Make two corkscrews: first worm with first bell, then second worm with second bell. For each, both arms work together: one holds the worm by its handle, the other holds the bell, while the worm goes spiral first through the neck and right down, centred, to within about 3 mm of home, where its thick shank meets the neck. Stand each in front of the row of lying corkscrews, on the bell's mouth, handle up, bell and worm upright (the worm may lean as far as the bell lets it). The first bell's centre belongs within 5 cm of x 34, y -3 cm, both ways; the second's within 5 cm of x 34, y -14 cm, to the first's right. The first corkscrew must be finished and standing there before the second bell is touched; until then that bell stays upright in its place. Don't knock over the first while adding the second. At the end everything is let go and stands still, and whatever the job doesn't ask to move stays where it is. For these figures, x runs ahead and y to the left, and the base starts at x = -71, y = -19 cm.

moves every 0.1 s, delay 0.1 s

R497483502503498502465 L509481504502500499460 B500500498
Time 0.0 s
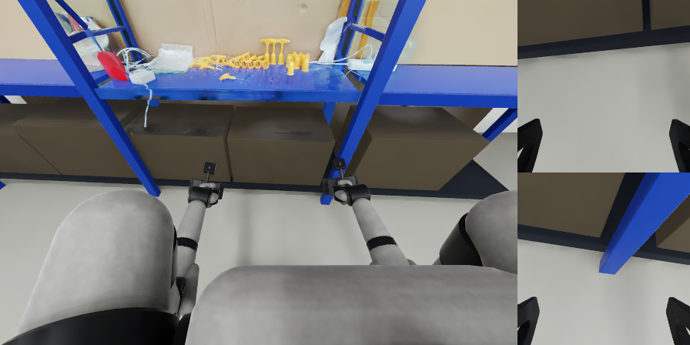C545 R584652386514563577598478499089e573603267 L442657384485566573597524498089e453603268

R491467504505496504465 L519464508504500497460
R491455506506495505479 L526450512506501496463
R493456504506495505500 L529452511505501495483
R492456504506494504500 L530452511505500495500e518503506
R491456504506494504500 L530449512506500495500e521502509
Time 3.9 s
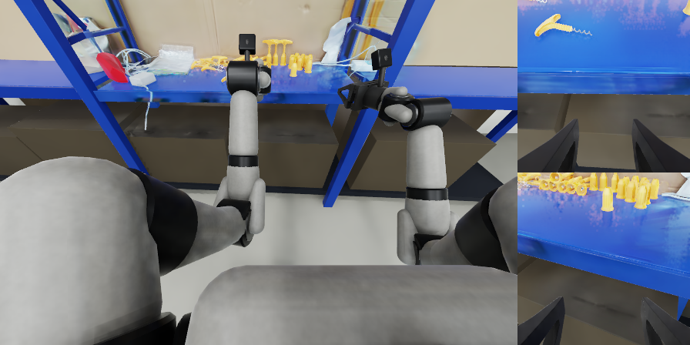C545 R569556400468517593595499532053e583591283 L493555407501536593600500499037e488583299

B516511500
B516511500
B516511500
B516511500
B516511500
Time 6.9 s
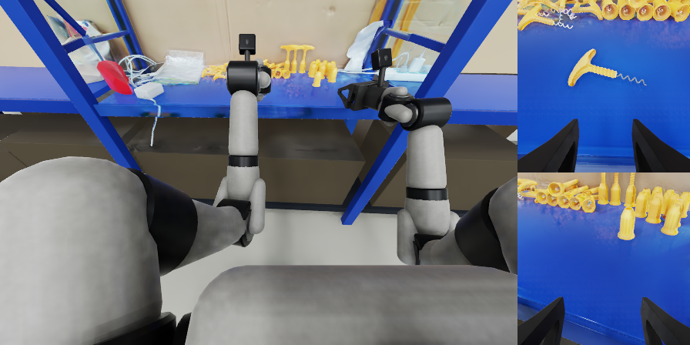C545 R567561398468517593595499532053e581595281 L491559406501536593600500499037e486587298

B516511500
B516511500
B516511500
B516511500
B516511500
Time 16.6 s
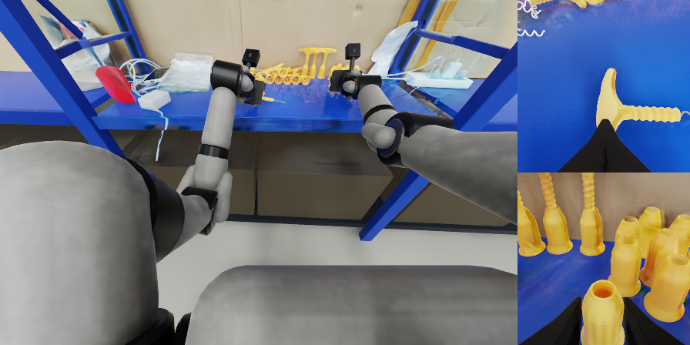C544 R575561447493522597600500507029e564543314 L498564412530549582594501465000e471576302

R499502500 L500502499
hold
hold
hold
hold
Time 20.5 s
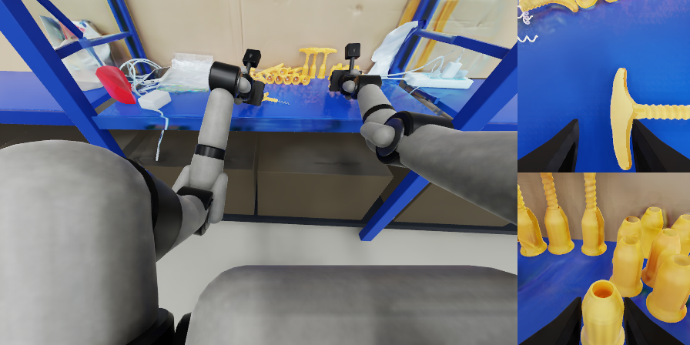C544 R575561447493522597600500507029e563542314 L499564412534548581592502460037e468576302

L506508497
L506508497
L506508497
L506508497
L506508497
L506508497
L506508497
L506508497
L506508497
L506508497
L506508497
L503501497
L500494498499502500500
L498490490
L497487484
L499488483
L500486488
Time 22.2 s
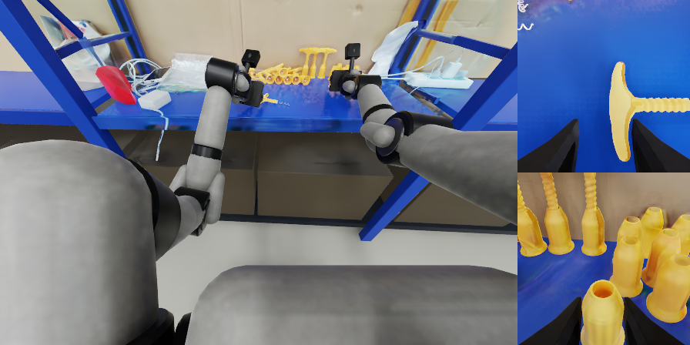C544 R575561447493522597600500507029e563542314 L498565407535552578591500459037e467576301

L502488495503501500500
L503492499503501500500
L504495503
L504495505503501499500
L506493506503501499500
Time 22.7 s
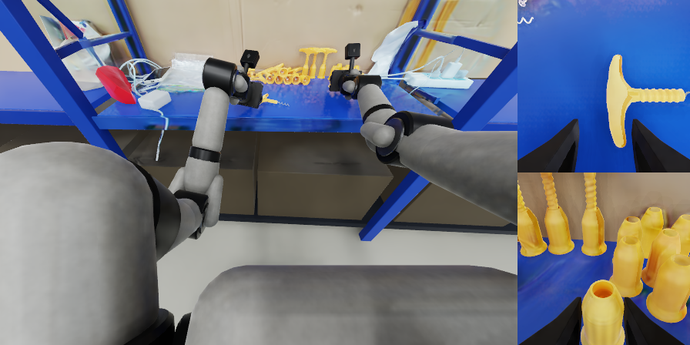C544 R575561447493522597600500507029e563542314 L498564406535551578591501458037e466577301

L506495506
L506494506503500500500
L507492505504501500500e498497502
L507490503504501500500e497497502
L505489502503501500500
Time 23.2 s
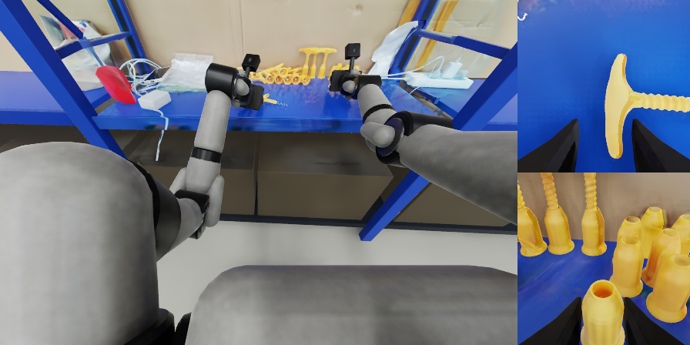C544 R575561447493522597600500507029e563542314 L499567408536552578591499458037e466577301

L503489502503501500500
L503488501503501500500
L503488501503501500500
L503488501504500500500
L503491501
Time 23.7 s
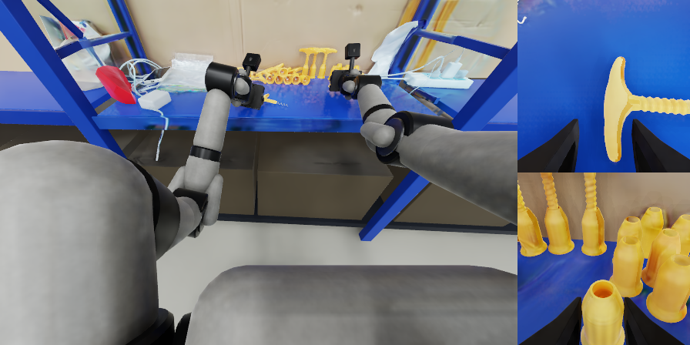C544 R575561447493522597600500507029e563542314 L499566408536551578591500458037e466577301

L502497500
L502497500
L501498500
hold
hold
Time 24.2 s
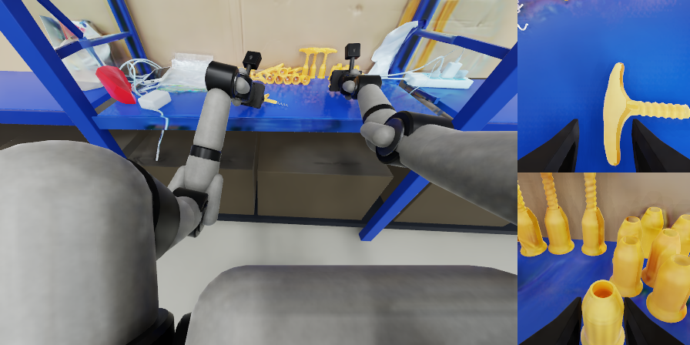C544 R575561447493522597600500507029e563542314 L500565408536550579591501458037e465576301

hold
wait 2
L503503500500505500500
L506504500500510500500
L503505500499508500500
L498504501
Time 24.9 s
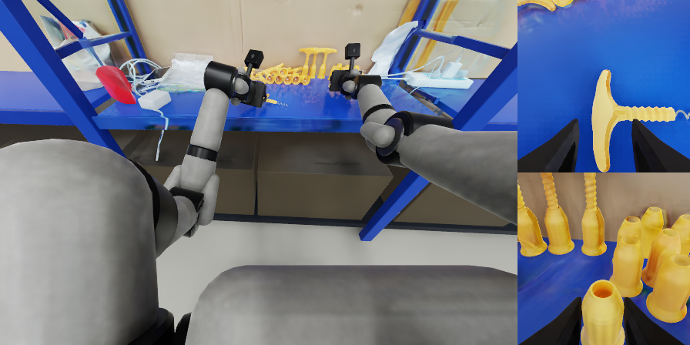C544 R575561447493522597600500507029e563542314 L501564408542549576587502451037e463576301

L500503500
L500503500
L500503500
L500503500
hold
hold
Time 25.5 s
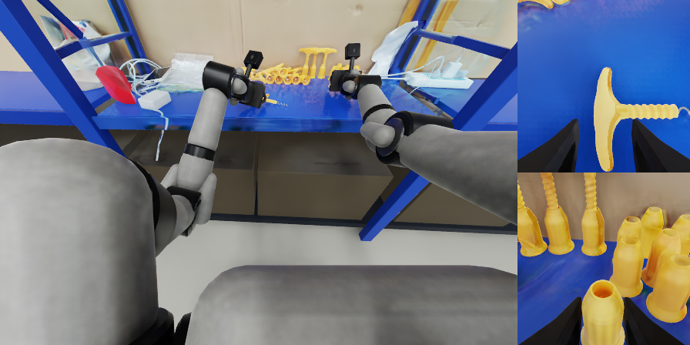C544 R575561447493522597600500507029e563542314 L502565408543549576587501450037e462575301

hold
L499504500
L499507500
L499507500
L499506500
L500504500
L500503500
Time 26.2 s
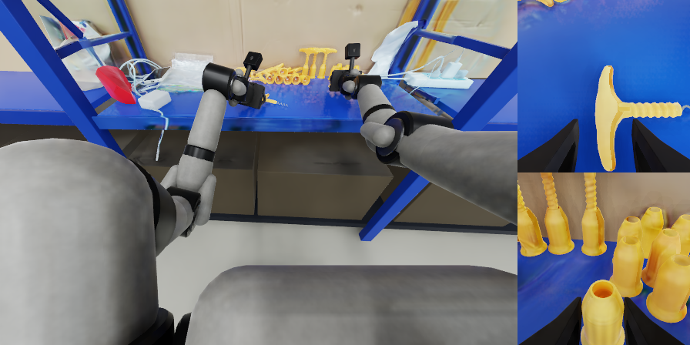C544 R575561447493522597600500507029e563542314 L501566409543549576587501450037e462575301

L501503500
L500503500
L500503500
L500502500
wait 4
L500501500500500500463
L501501500500500500463
L500501499500500500478
L501501499500500500486
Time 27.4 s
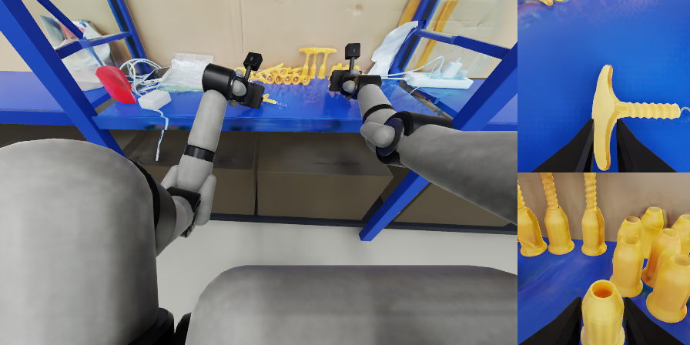C544 R575561447493522597600500507029e563543314 L501566409543549576587501450015e462575301

L500501500500500500486
L500502500500500500486
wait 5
R496494499 L500486501505501504490
R491488498 L500471502509503509490
R482485496501496500490 L499465504512504512490
R479492494501493500490e503531494 L497459508516505513490
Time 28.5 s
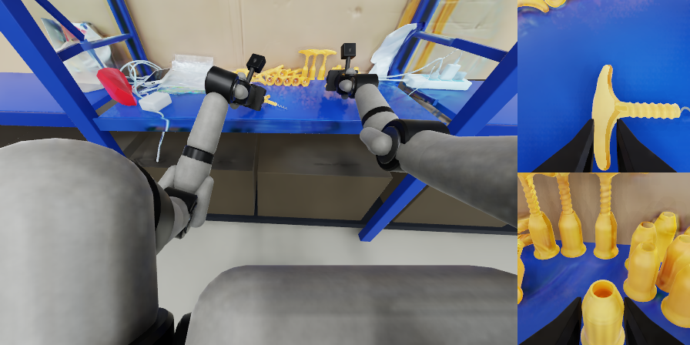C544 R567557447489520597599500511029e564547313 L502563409542547578584513447015e459574300

R480504492499492500490e500525494 L499463509516505513490
R472508492499491501490 L498466509516504513490
R463502493500489500490 L499465509516504513490
R465498493500489500490 L499466508515505513490
R466497493501490501490 L499466508515505513490
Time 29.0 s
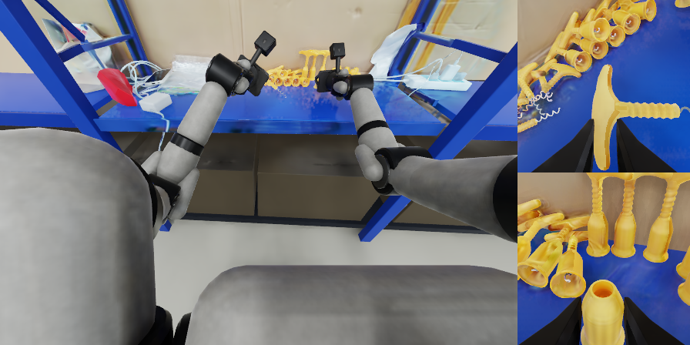C545 R556561443474523594596499526029e566559311 L505549413541533585572545447015e452568301

R466499493501490501490 L497468510515504514490
R466502492500489500490 L498469509515504514490
R464500492499489500490 L498467508515504513490
R465497493500490501490 L498466508515504513490
R465496493501489501490 L499467509515505513490
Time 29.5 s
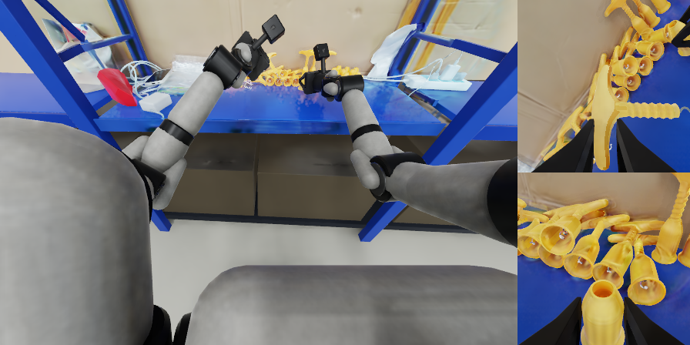C545 R540562440459523588591499542029e565562311 L505535417542521588554572457015e448560302

R463495492501489501490 L499475509515504514490
R464496492501489501490 L498482508515503514490
R464494492501489501490 L499489508514503514490
R463494493501489501490 L497490509515502513490
R464496493501489500490 L497489508515502513490
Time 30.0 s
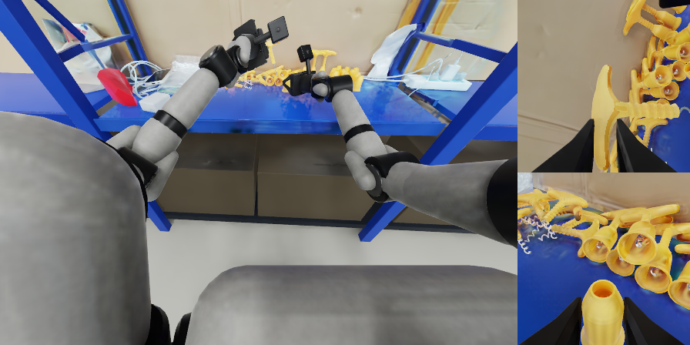C545 R524563436444524579581500558029e563561311 L506529421545510589531591474015e446554303

R464494493502489500490 L498490507515503513490
R477491496502494500490 L498490505509501508490
R483498497501497501490 L497490505509501508490
R483503497501497500490 L500489506513502511490
R486504497 L498491505510501508490
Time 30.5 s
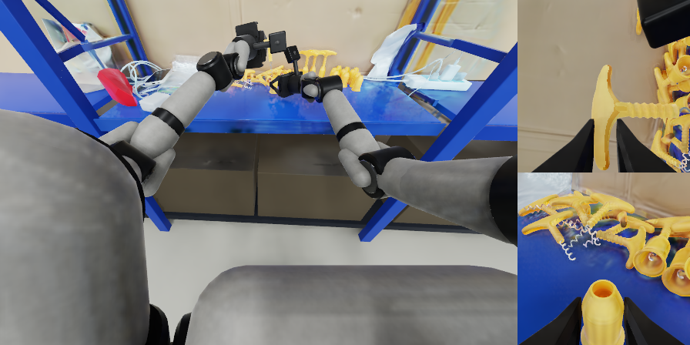C545 R513564434436523573575501566029e560560312 L505528424548501588512599492015e447552304

R490503498 L502495507508502506490
R493502499 L506496509509504507490
R492504498 L505497510507503506490
R494503498 L505497505504503503490
R497503499 L504495501503503500490
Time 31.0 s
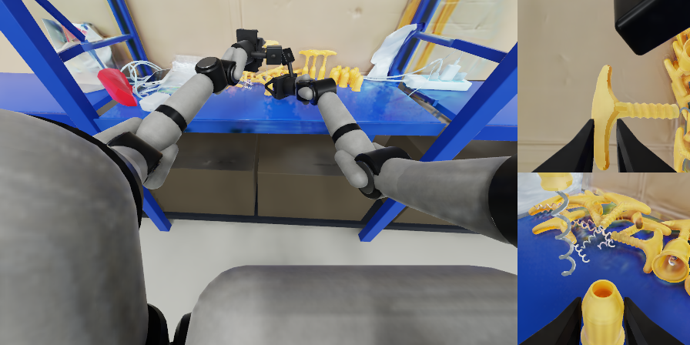C545 R509564433434522572574500567029e558560312 L506531427552499586502600501015e450549305

R499503500 L502496501502502499490
R499503500 L500499502501502500490
R499502499 L500499502
R499503499 L499497502502501499490
R499502499 L499492501
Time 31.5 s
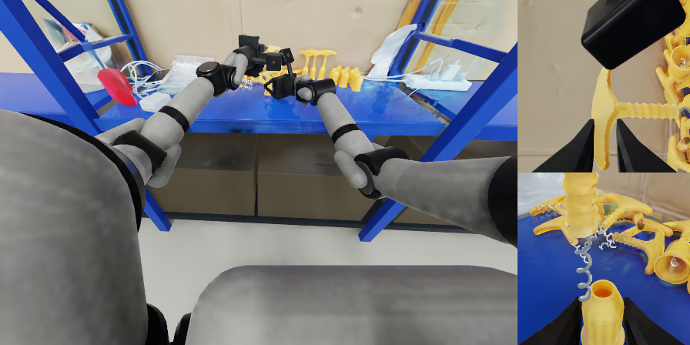C545 R509564433434522572574499567029e558560311 L507535428555499584501600501015e451549306

R499502500 L499491501
L498490501
L498490501
L498490501
L498490501
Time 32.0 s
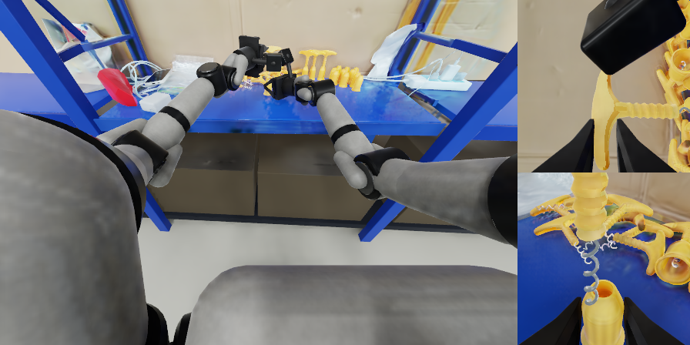C545 R509564433434522572574499567029e558560311 L507534428555498583502600501015e451549306

L499494500
L500495500
L500496500
L500496500
hold
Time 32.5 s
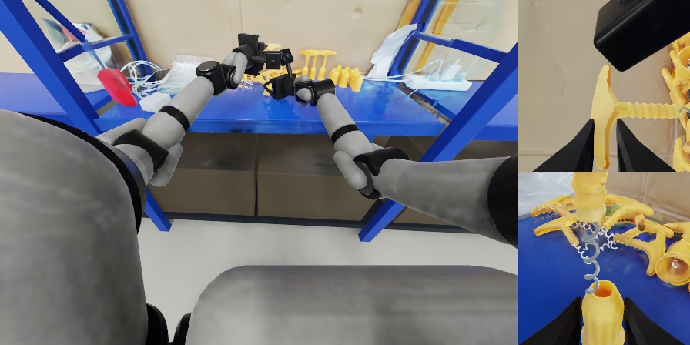C545 R508564433434521572574499567029e558560311 L507533428555497583502600502015e452549307

hold
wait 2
L500497503
L499495505500499500490
L500498504
L501503502500501500490
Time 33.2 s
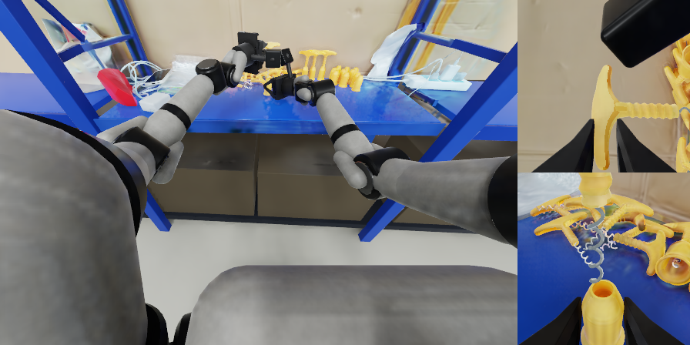C545 R508564433434521572574499567029e558560311 L507532429555497584502600503015e453548307

L500508502500502500490
L499508502500502500490
L501506501500502500490
L502506501500502500490
L501505501
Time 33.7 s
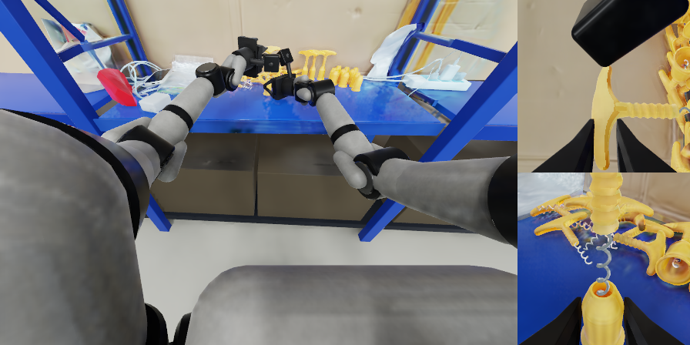C545 R508564433434521572574499567029e558560311 L507536430558497582502600503015e455548308

L500502501
hold
hold
hold
L500506500500502500490
L499512500500504500490
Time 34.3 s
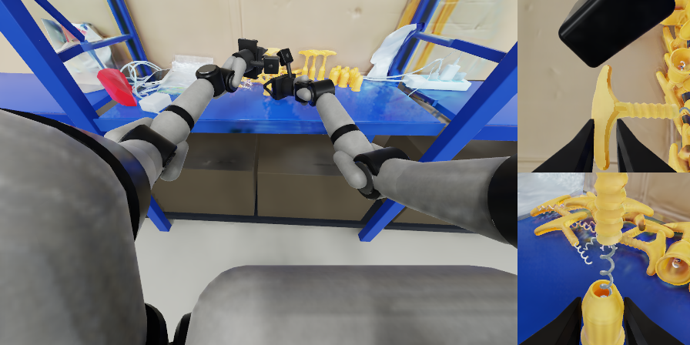C545 R508564433434521572574499567029e558560311 L507537430559496581502600503015e456548308

L499517500499504500490
L500515500499504500490
L502509500500503500490
L501507500500502500490
L502505499
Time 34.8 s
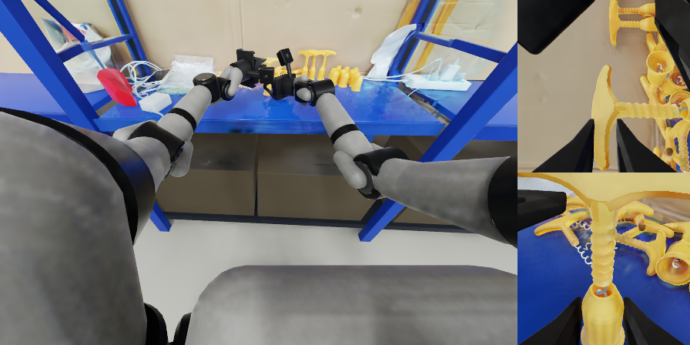C545 R508564433434521572574499567029e558560311 L506544430564497577502600502015e459547310

L500506500500502500490
L500505500
L501504500
L502504499500502499490
L501504500
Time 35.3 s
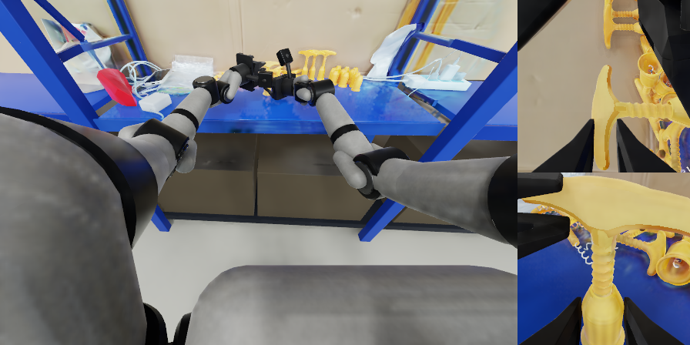C545 R508564433434521572574499568029e558560311 L506546430566497575502600502015e461547311

L501503501
L502499500500500501518
L501497499500500501518
L500498500500500501515
hold
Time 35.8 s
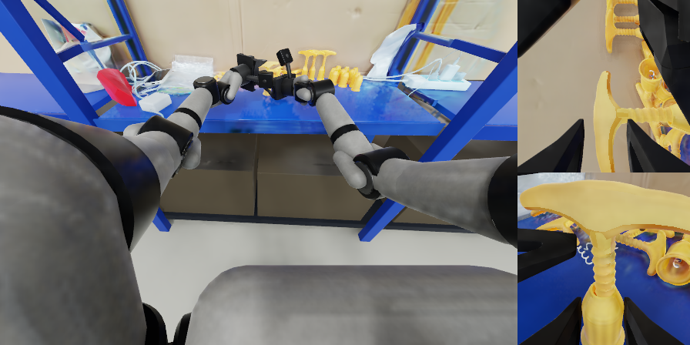C545 R508564433434521572574499568029e558560311 L507546430566496575503600503031e463546311

Le498503499
Le497504499
L499503500
hold
hold
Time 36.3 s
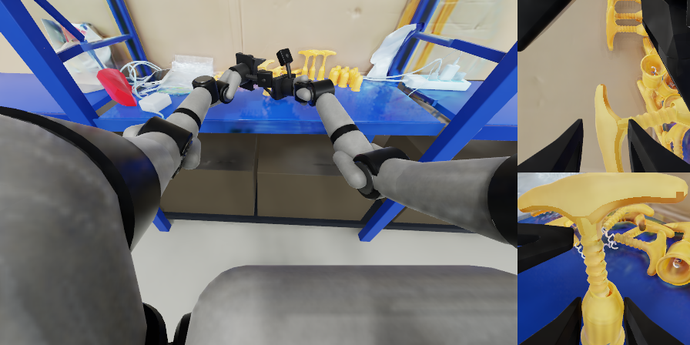C545 R508564433434521572574499568029e558560311 L506546430566496575503600503031e463546311

hold
hold
hold
L500498500
L500498500
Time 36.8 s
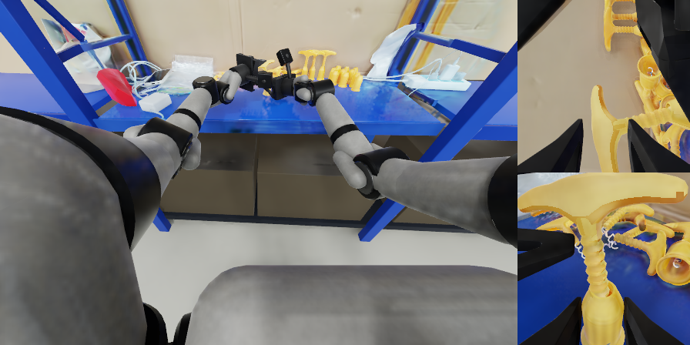C545 R508564433434521572574499568029e558560311 L506546430566497575502600502031e463547311

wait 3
L496500501498500493500
L494501501496500488500
L497502501496500491500
L498505501496500491500
L495502502495500487500
L497503501496500490500
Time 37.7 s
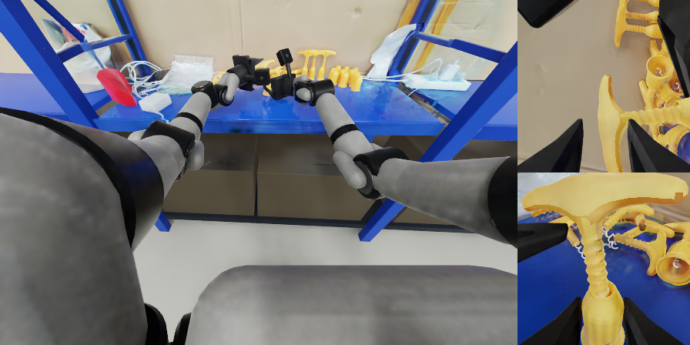C545 R508564433434521572574499568029e558560311 L503545431564489576520598498031e464548311

L500504500497500493500
L499501501498500493500
L500503501498500496469
L502503500498501498469
L502502500499501500483
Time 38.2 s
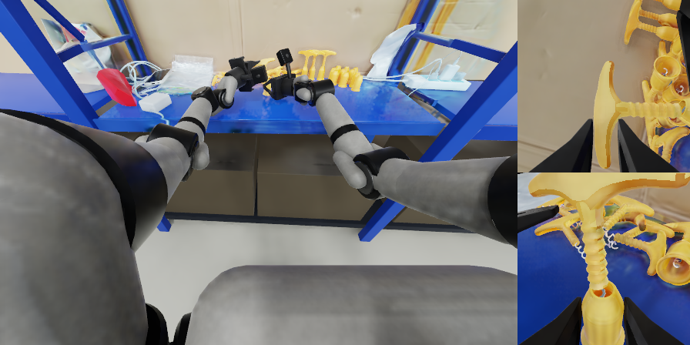C545 R508564433434521572574499568029e558560311 L502546431563486576528596495014e465549312

L502501500500500500487
L503501500500500500487
L502501499499500500487
hold
hold
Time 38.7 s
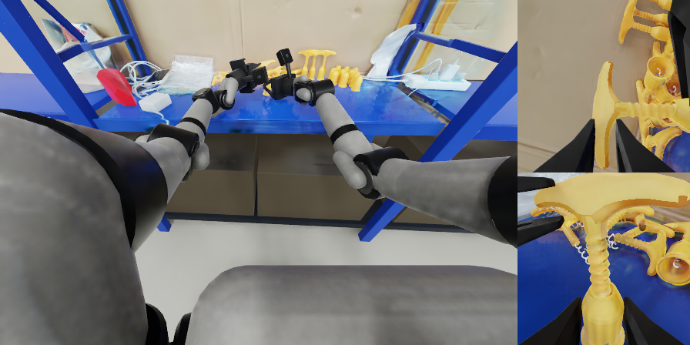C545 R508564433434521572574499568029e558560311 L502547431563486577529595493014e466549312

hold
hold
hold
L502498499504500505490
L506497498507500511490
L506497498508500513490
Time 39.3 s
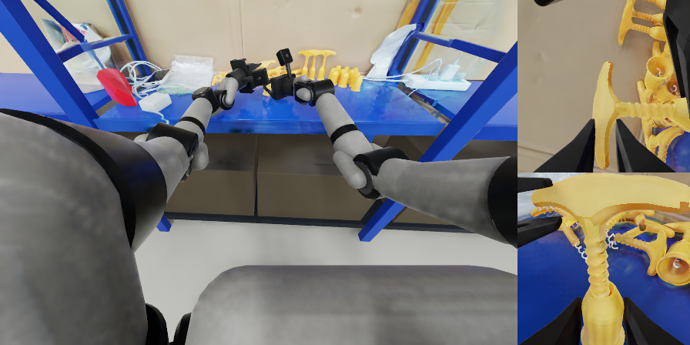C545 R508564433434521572574499568029e558560311 L503547431564488575521598498014e465549312

L506496497508500513490
L505497498506500511490
L503497498506500508490
L501498499503500504490e499505499
Le499506499
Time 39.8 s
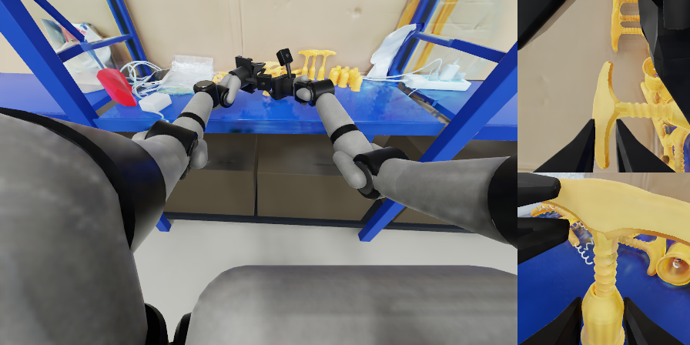C545 R508564433434521572574499568029e558560311 L506546430567491574504600507014e465548312

hold
hold
L499499500
L498498500
L499498500
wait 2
L499501500
L498504500
L498504501
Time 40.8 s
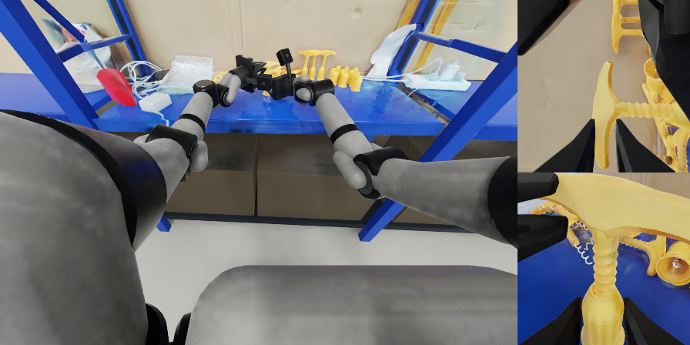C545 R508564433434521572574499568029e558560311 L506546429567492574504600508014e465549312

L498501501
Le500503499
Le498504499
L500502500
hold
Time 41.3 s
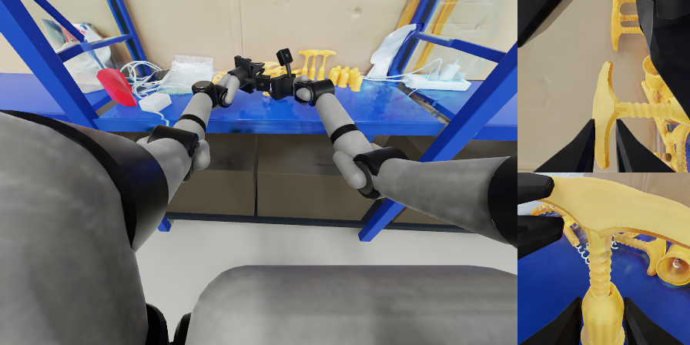C545 R508564433434521572574499568029e558560311 L505547430567491574505600508014e466550312

hold
hold
hold
L500500500500500500519
L500499500500500500519
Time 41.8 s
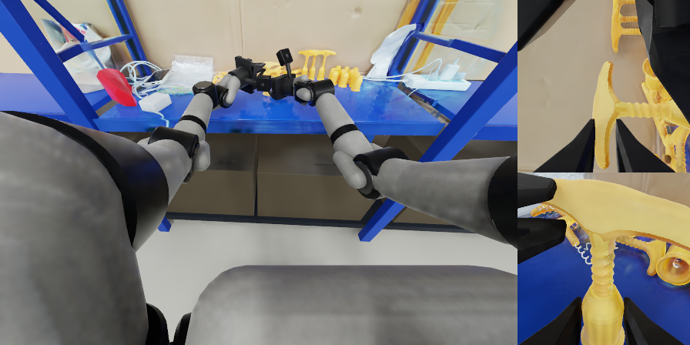C545 R508564433434521572574499568029e558560311 L506547430567491574505600508016e466550312

L500498500500500500516
hold
L500498500
hold
L500498500
L500498500
hold
R501499500500500500521 L490498489500500500506
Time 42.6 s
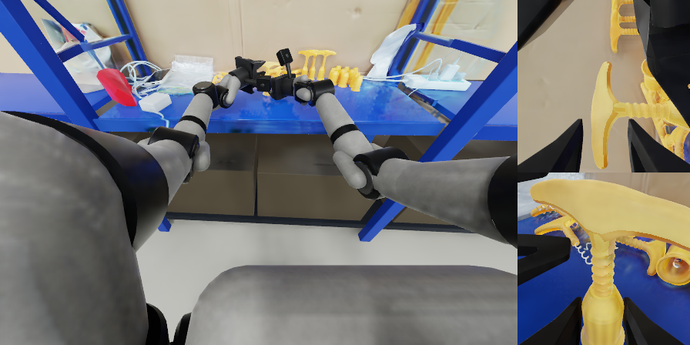C545 R508564433434521572574499568029e558561311 L506547430567491574505600508031e463553310

R501499500500500500521 L480497478500500500506
R501498500501500500517 L477505482
R505483495503500501500 L468514489492496501500
R511481488503500501500 L469507485488496501500
R512486490 L477500486492498501500
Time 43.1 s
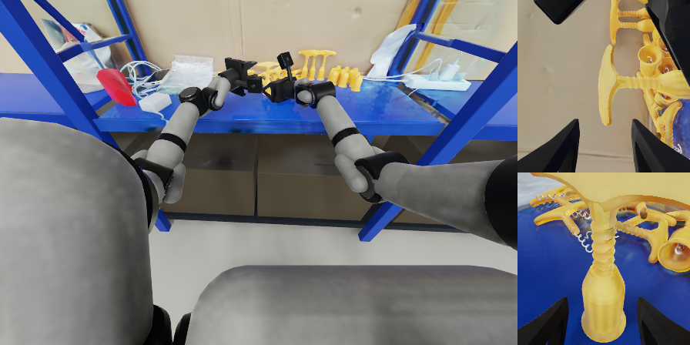C545 R510565430434523572574500568048e561564310 L496546421565496576506600500036e450562303

R517489486 L476502491489497501500
R521486480501501501500 L473504493483495500500
R518486486 L479501494489497501500
R521492489502503500500 L477498496490496501495
R526492485501504501500 L477498494486496500495
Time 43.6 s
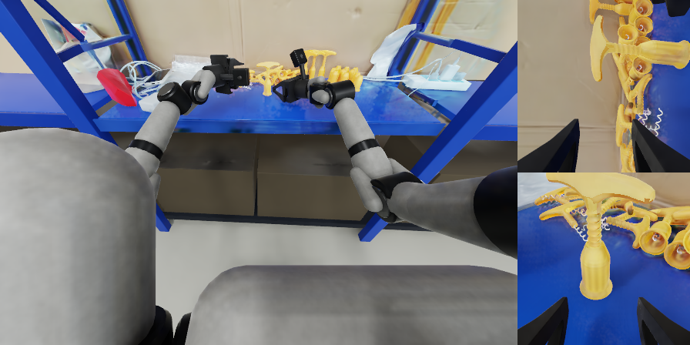C545 R519564423436523573575500566048e570572305 L487547417562513578505598480035e439564296

R522491488502504500500 L479496495490497500500
R526492490502505501500 L477497495490496500500
R529491486502505501500 L476501493485496500500
R524491489502504501500 L480497494489497500500
R526493489501504500500 L478496495489496501500
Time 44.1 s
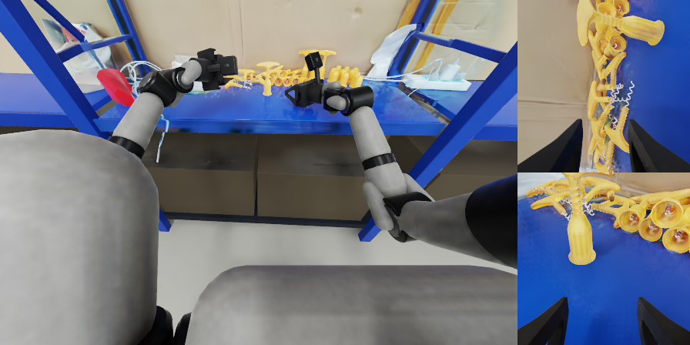C545 R532564417442523578580499560048e576579299 L476548414557530577508591459032e434561292

R528492485501504501500 L478497493486497501500
R525489489503504501500 L480493495491497501500
R526493490502505500500 L478492495491496500500
R526493485501504500500 L478497492486496500500
R523490488502504501500 L480495495489497500500
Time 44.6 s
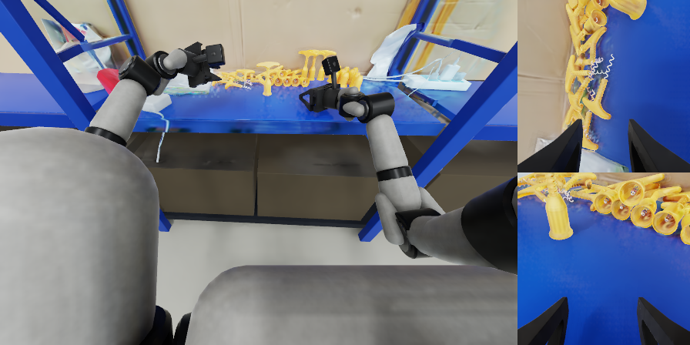C545 R544564410447524581584500555048e581584293 L467549411553548570510579439032e430556291

R526492489502504500500 L479490495490497500500
R527493485502504501500 L476495493486496500500
R524491488502504500500 L477497495489496500500
R523493488502504500500 L478494495490496500500
R525492484502504501500 L476496493486496500500
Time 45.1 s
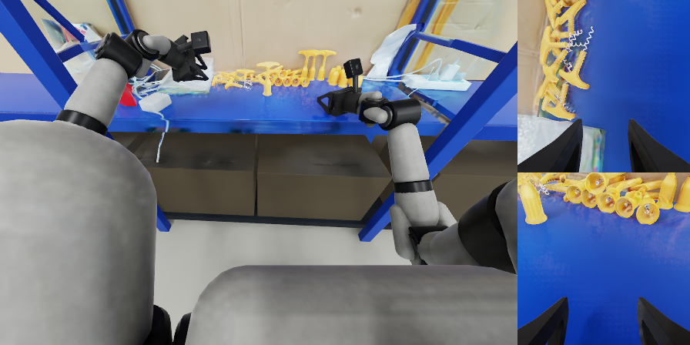C545 R556565404452524585587500549048e586588286 L459547407550561562513566426032e428549291

R524491488502504501500 L479496495489496500500
R519493490501503500500 L482494496491497500500
R516491489 L484497495489498500500
R520490489503503500500 L483498495489497500500
R514492492502502500500 L490496496493498500500
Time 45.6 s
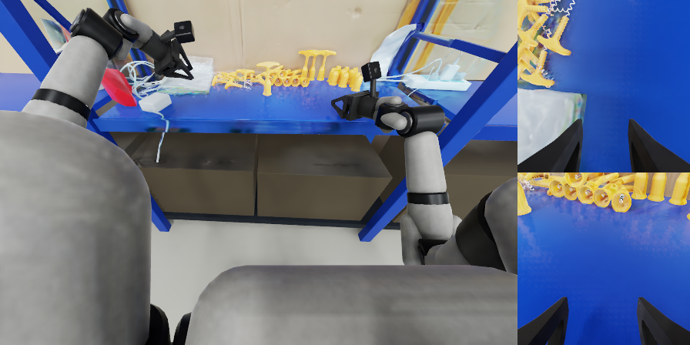C545 R569564399459523588591499542048e588591281 L447546404546572552518550415032e428542292

R508493493 L491498497494498500500
R510490494502501500500 L490501497493498500500
R508489495 L492500498494499501500
R505491495502501500500 L494499498495499501500e502482501
R506491495 L495499498495499500500e502481500
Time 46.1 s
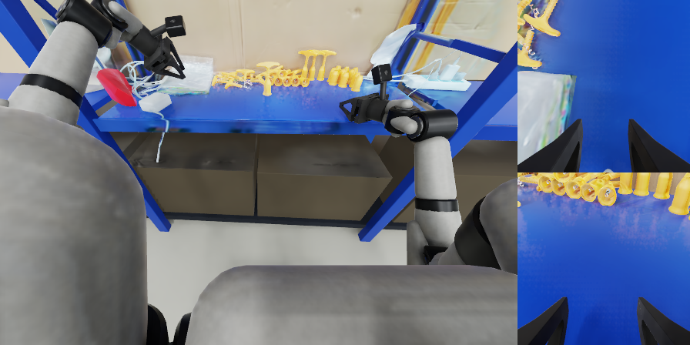C545 R573565396461524589591500541048e590592279 L444546403545577545520540411032e429537293

R506490496 L493497498496499500500
R506490496502501501500 L489494498497498500500
R503490497 L495495498
R500490498 L497498500e502490500
R500490499 L498500500e501491500
